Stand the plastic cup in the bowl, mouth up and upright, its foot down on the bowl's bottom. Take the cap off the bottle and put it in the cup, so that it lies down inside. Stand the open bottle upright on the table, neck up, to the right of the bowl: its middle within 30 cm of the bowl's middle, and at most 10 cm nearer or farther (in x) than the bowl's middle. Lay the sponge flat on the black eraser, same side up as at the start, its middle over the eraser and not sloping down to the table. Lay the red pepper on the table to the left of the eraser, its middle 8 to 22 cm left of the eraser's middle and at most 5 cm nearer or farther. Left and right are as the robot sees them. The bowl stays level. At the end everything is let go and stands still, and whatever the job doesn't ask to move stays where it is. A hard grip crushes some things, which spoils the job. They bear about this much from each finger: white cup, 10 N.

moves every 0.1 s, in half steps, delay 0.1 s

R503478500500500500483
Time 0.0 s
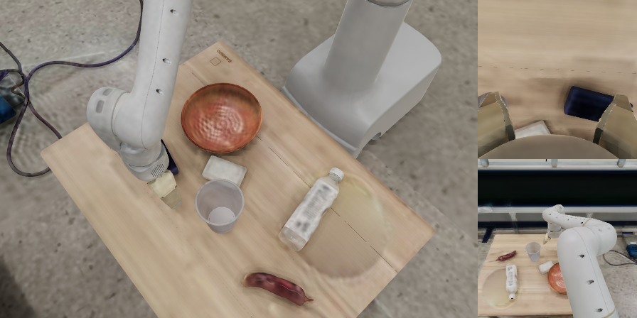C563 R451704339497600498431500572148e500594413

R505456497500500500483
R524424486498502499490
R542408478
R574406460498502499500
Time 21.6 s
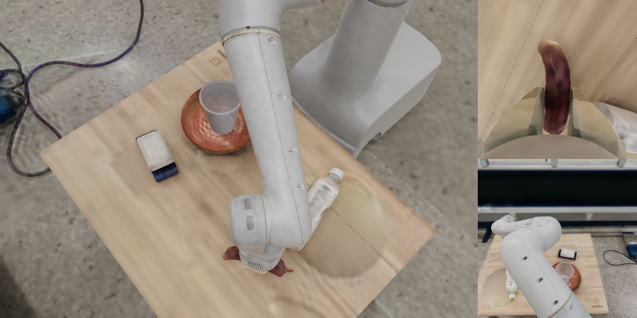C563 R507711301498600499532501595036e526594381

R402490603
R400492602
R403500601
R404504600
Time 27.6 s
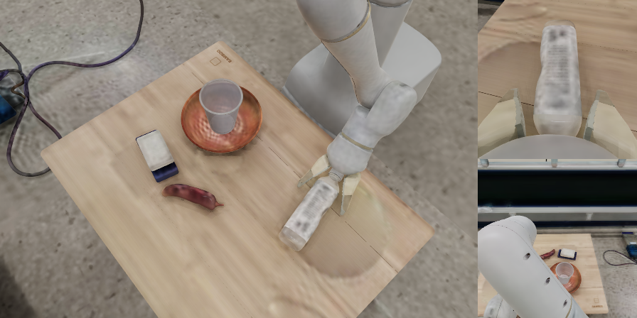C563 R546715332459569441419502559098e545576381

R494500498500502500464
R494500501502502501482
R494500501502502501483
R496500499500502500483
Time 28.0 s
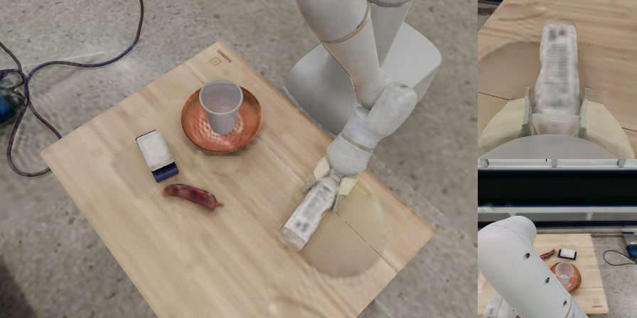C563 R546715332458569441419501559072e545576381

R496500499500500500484
hold
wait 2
R499482502
R499464502
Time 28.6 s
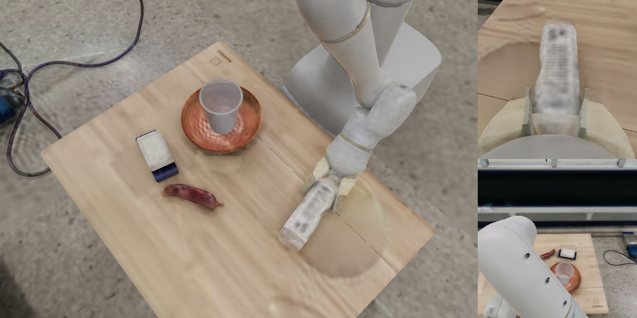C563 R546715332458570442419501559071e544575382

R495432506505506494490
R490412512513510487490
R467386524515516482490
R448378540518518478490
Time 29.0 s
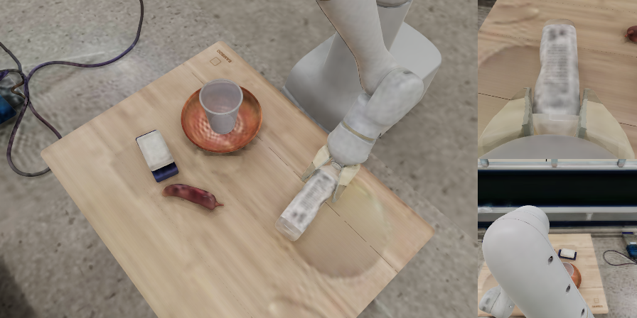C563 R544704336460578451422499563071e541563397

R430378553519522477490
R425386560518522476490
R421396564516522474490
R417402572518522476490
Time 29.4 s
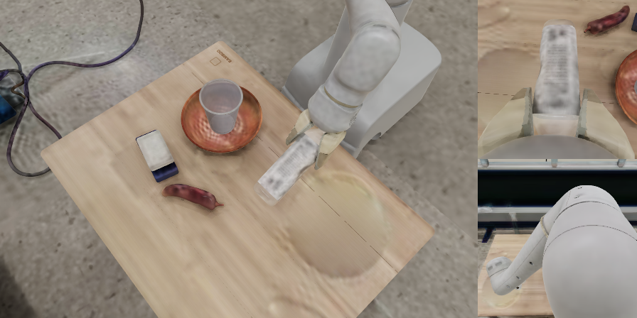C563 R532683349470591471431500572071e536548428

R413410576517524473490
R411418579517524473490
R406426586517524473490
R407432587516524472490
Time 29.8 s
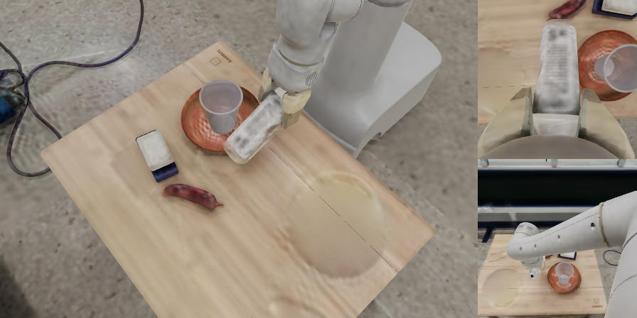C563 R516667366486598489441501581071e533543450

R406442591516524472490
R405450593517522470490
R402462596516522469490
R401470597516522469490
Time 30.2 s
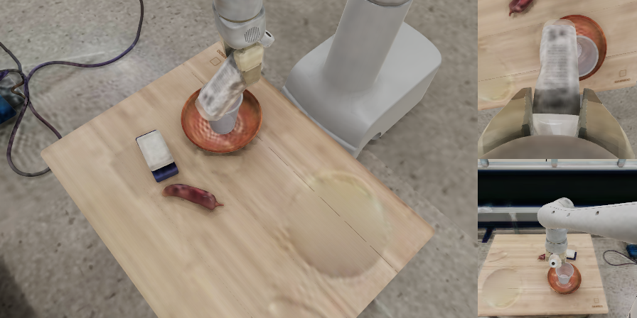C563 R499655385508600502453502588071e529545459

R401484600516522469490
R401494597514522467490
R403518599512522466490
R403540599512522466490
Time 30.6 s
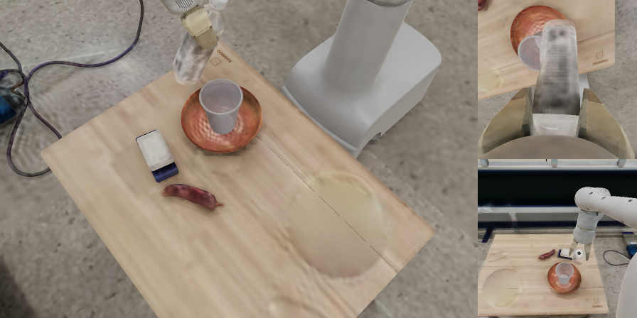C563 R480651404532594509465502594071e520552459

R416574589512522466490
R428600578511522465490
R454616555511520465490e413614449
R470622540510518469490e423618449
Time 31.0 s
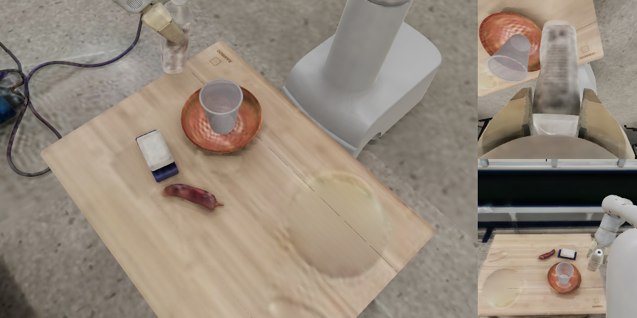C563 R465664420555583509480503598071e504569453

R486600520508512475490
R494578511505510481490
R498548506503506487490
R499530504502504491490
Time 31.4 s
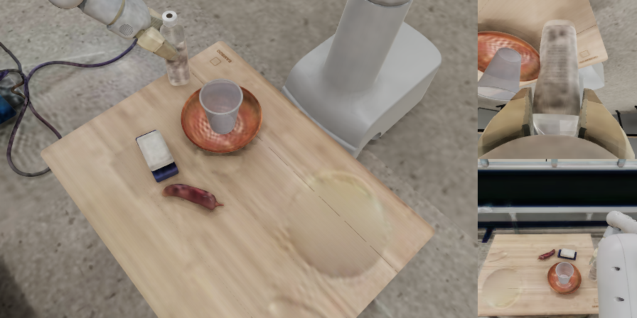C563 R462681423568573507488501599071e493586446

R499514502e497512482
R502506501e503502481
hold
R503500497
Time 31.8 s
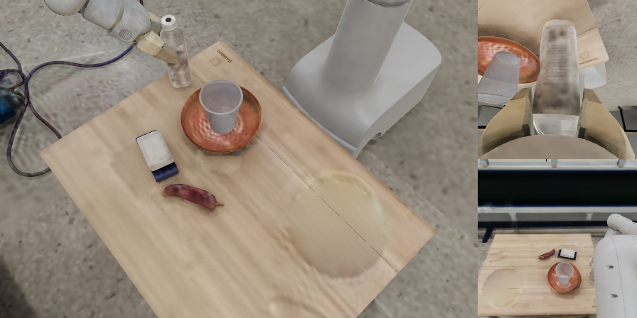C563 R462684424570571506490501600071e492590444

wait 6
R501514498
R501528498
R501528498
R500520500
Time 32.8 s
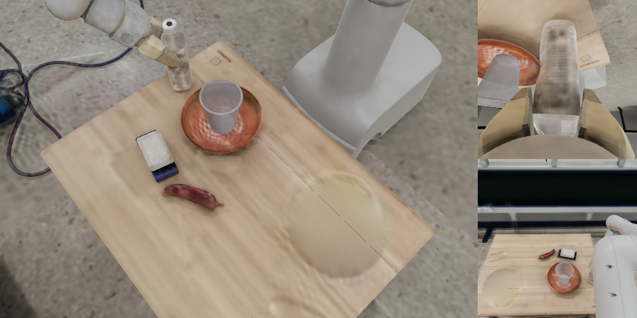C563 R462687424570571506490501599071e491591443

R500510500500500500530e503502481
R500506500500500500530e505498481
R499502502502500501522
hold
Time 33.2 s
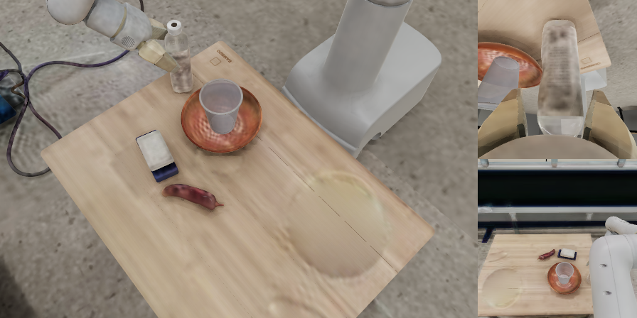C563 R462689424570571506490502599098e491592441

hold
hold
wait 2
R499486502499500517500
R499472502497500532500
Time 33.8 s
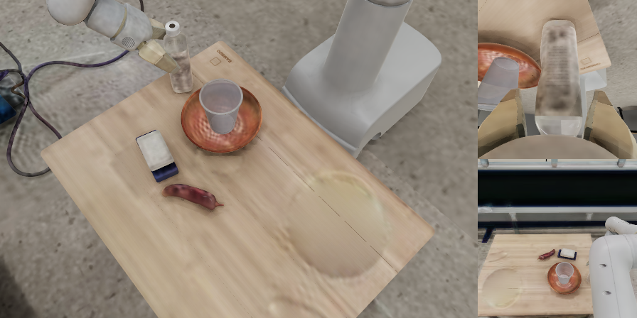C563 R462690424568573506490501600100e493590441

R501446496494498542500
R504440495493498549500
R505434494491498552500
R505434491491498552500
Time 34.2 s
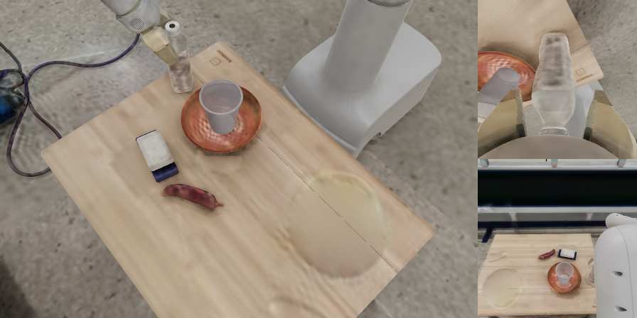C563 R461683425542591504490500600100e506568448

R505438491490498549460
R506440492493496546460
R506452492495496535460
R506464489495496525478
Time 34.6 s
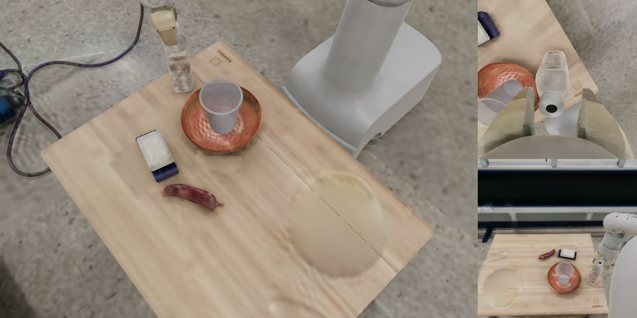C563 R460672426509600500490501600061e523549459

R505480491496498515490
R505488494498498509500
R504496495
R502498494
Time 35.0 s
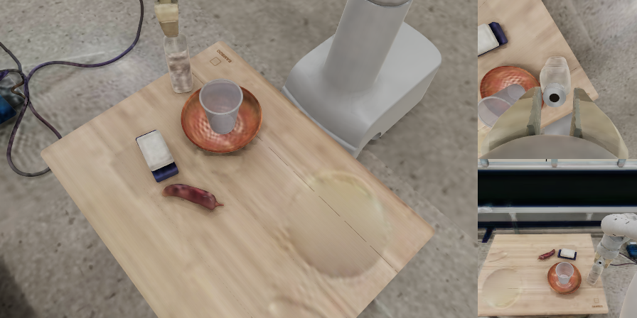C563 R460669425499600498490501599045e529544464

R501498496
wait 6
R500500500500500500495
R500500500500500500495
R500500500500500500495
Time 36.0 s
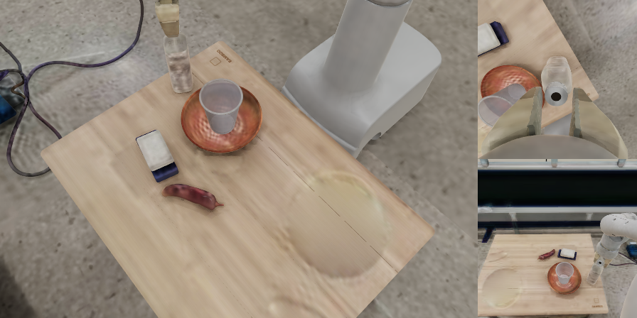C563 R460668425499600498489501599042e529544464

R500500500500500500495
R500500500500500500495
R500500500500500500495
R500500500500500500495
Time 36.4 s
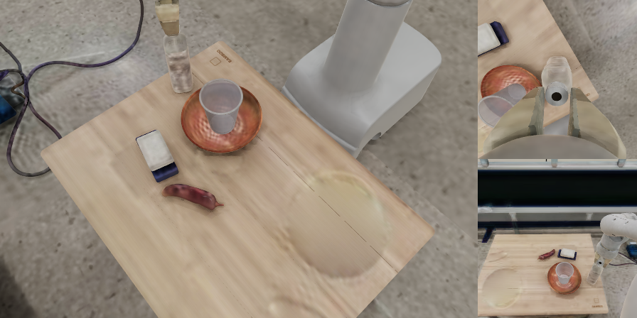C563 R460668425499600498489501599036e529544464

R500500500500500500495
R500500500500500500495
R500500500500500500495
R500500500500500500509
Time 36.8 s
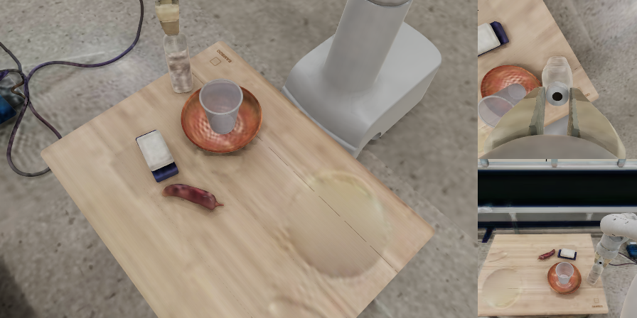C563 R460668425499600498489501599034e529544464

R500504500
R500506500
R500506500500486500500
R502506501500472500500
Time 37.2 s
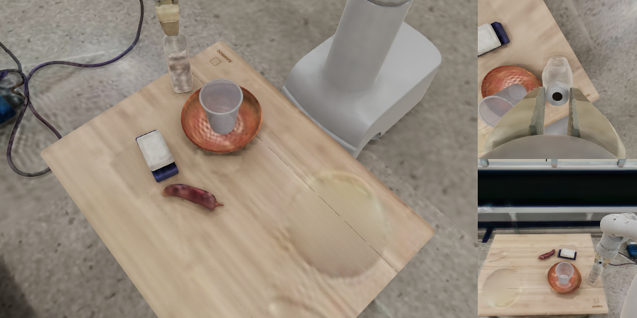C563 R460668424498600498487502599034e529544465

R500506503501454498500
R500506503501440498500
R501506506501424498500
R501504506501412498500
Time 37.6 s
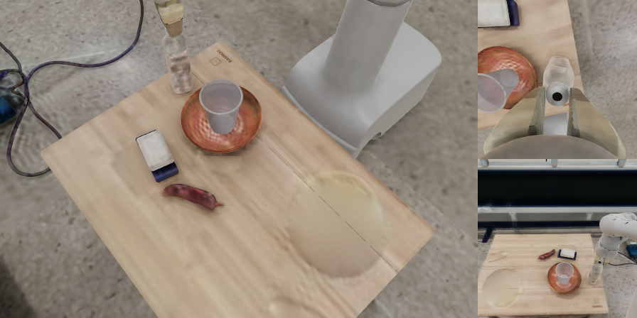C563 R460669424499600498449501586034e528545466

R501504506500408500500
R501504506500406500500
R502504507501406498500
R501506506501406498500
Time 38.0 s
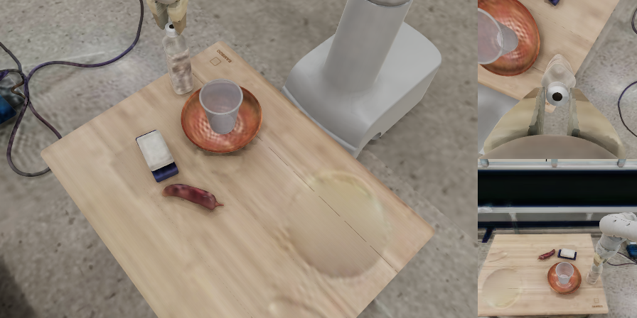C563 R461668423501600498405501531034e527546471

R501506506498412499500
R501504506498416499500
R501504508501430498500
R501506506501446498500
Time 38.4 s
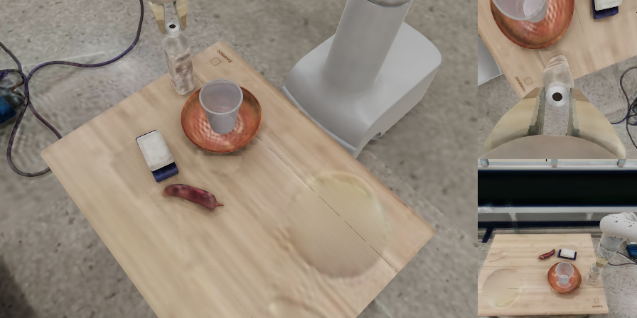C563 R461668423502600499406501466034e525548474

R500490503500472500500
R502472504e504502524
R500460503e507500526
R497458503
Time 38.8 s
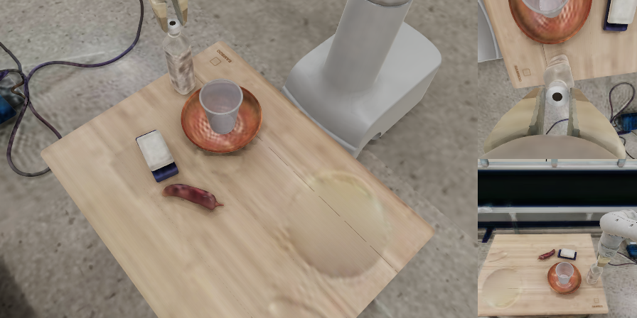C563 R462665423502600500414502449034e525548477

R496476505
R499492502
hold
hold
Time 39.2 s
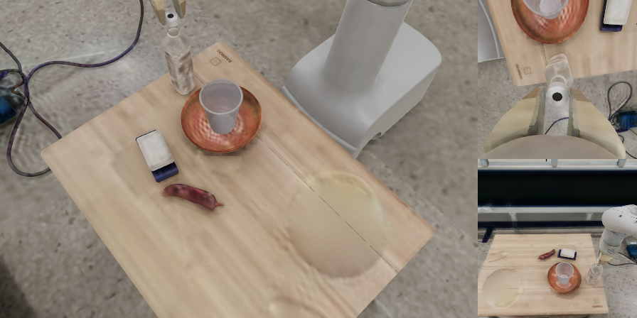C563 R461661424502600499414501449034e527548479

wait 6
R510492488
R522486474
R542498444
R557512425
R571530408
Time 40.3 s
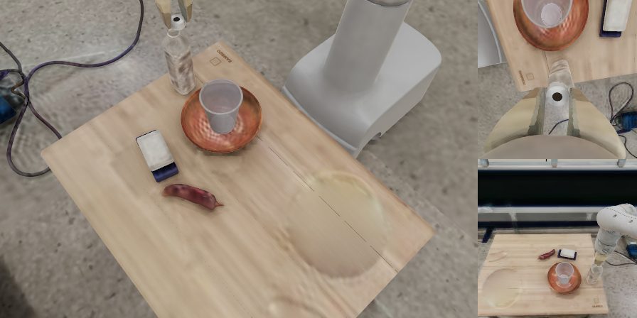C563 R467660418502600499413501451034e527547477

R576538402
R577548400
R573554405
R564556423
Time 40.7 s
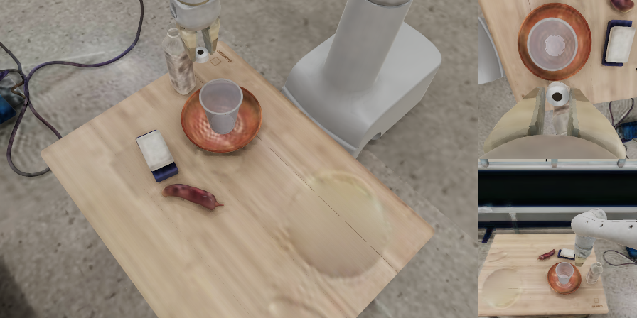C563 R480668399502600499413501451034e526548468

R554554438
R535544461e478518464
R522536477e481518476
R508520491
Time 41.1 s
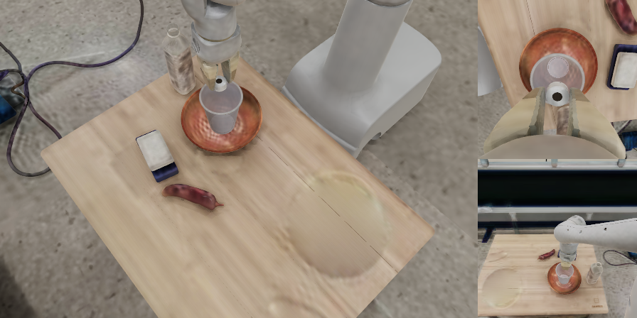C563 R489677389502600499413501450034e522550459

R503510497
R501504498
hold
hold
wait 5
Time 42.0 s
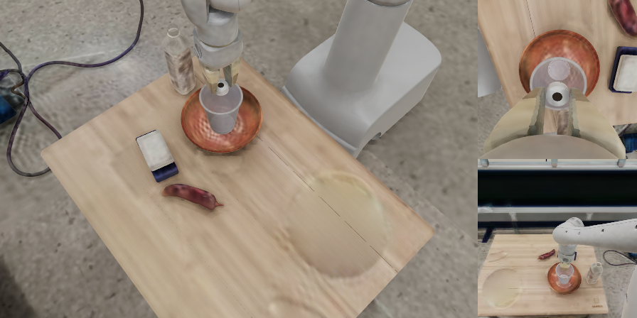C563 R490679388502600499414501450034e521551458

R500520500
R498538499
R502560504
R502568504
R502572504
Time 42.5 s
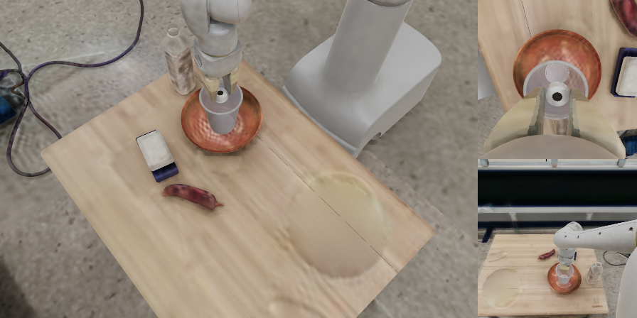C563 R489687388502600498414501450034e518554455

R503572503
R502564504
R502556504
R501542506
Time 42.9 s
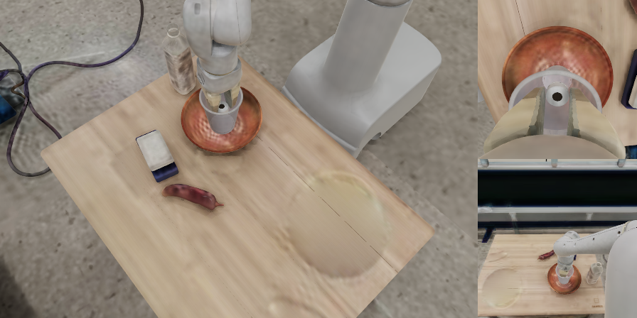C563 R489700387502600499414501450034e514559448

R501534506
R500520503
R500512503
R500506503
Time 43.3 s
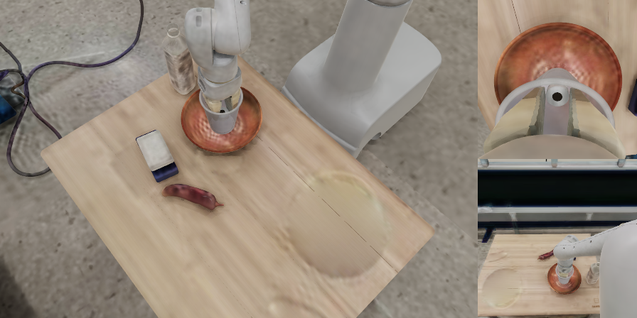C563 R490705388502600499414501450034e512561445

R500502503
hold
hold
R499500502500502500514
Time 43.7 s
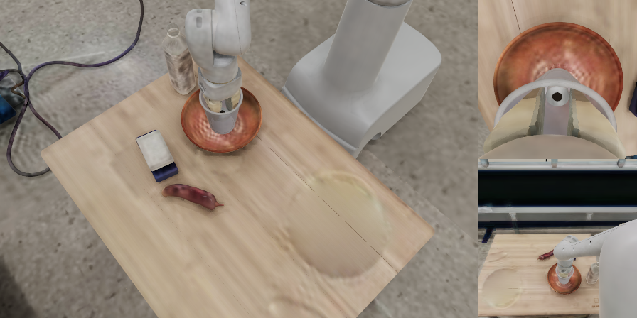C563 R490706388502600499414501450034e512561445

R499500502500502500506
hold
hold
R500478500
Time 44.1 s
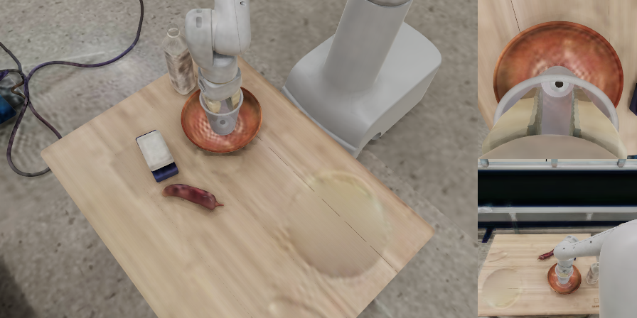C563 R489706388502600499413501450041e512561445

R500458500
R498428496
R498410496
R497398495
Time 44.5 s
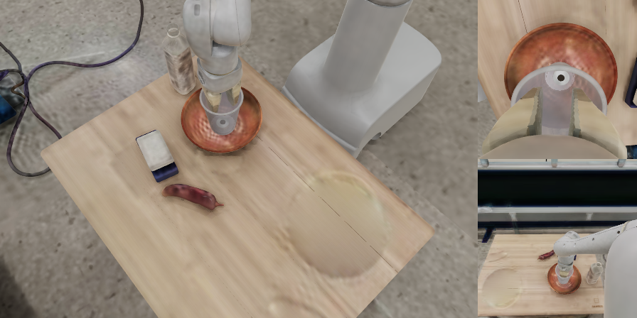C563 R490697389503600500413502450041e515557450

R497394495
R498402493
R498410493
R498436496
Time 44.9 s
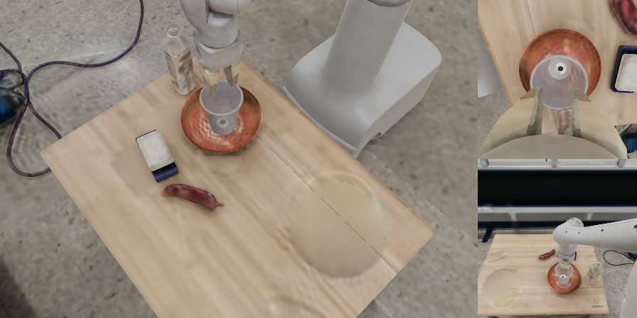C563 R490678389503600500413502450041e521551458

R498454496
R500478500
R498490499
hold
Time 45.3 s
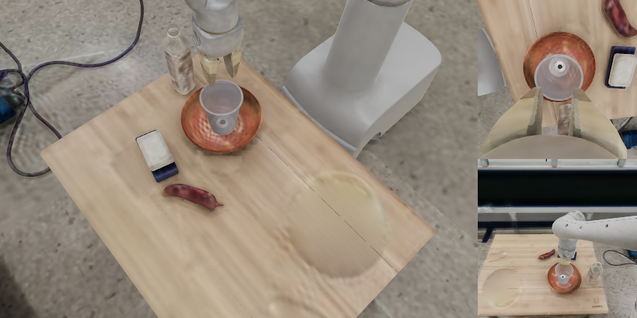C563 R490670388502600499413502450041e524549461

hold
hold
hold
hold
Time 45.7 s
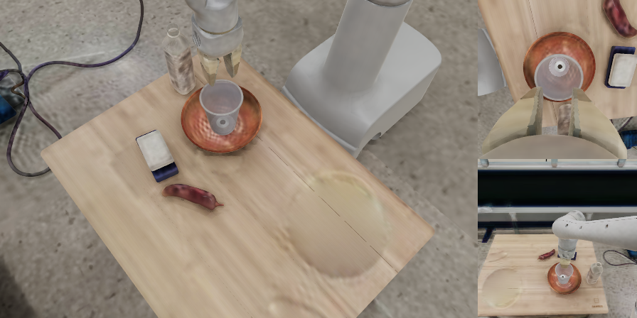C563 R490670388502600499413501450041e524549461

hold
hold
hold
hold
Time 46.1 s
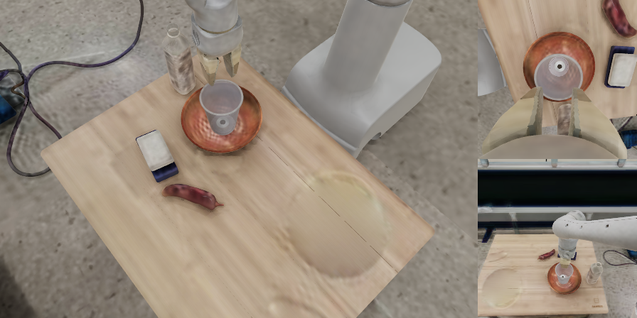C563 R490670388502600499413501450041e524549462

hold
hold
hold
hold
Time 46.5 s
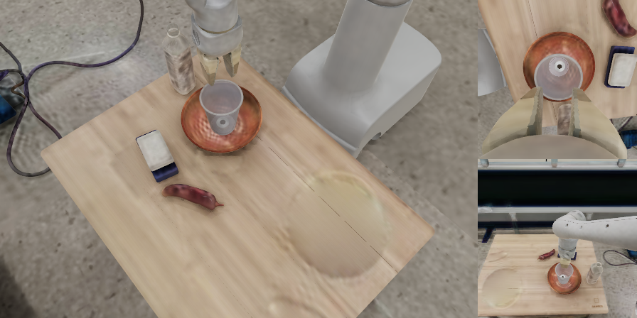C563 R490670388502600499413501450041e524549462

done
